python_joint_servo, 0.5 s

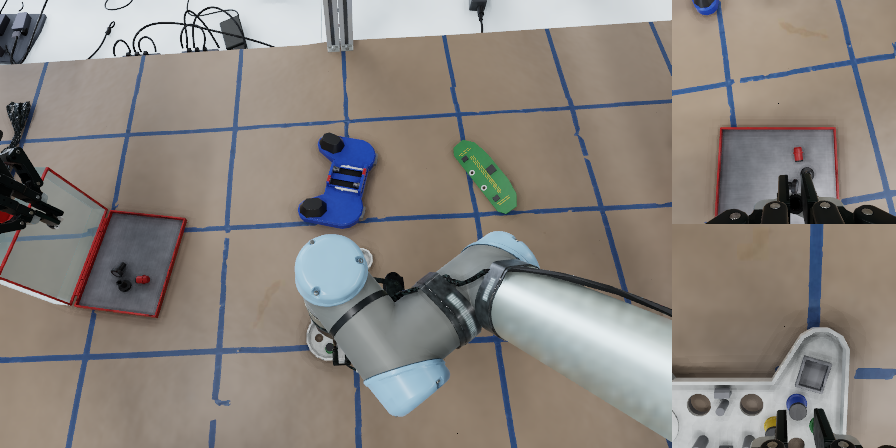R joints 125 -75 120 -135 -90 124, 329 17 60, 0 0 -100, -100 -1 0, 21. L joints -58 -91 -103 -89 74 133, 471 421 251, -4 -36 -93, -99 16 -2, 12. Camera 171 -12 823, 42 4 -91, -3 -100 -6
right.servo_j([2.183, -1.311, 2.088, -2.358, -1.571, 2.159])
right.gripper.move(0.021)
left.servo_j([-1.012, -1.585, -1.796, -1.561, 1.294, 2.315])
left.gripper.move(0.012)

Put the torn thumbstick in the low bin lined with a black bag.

left.servo_j([-0.877, -1.760, -1.652, -1.459, 1.426, 2.428])
left.gripper.move(0.000)
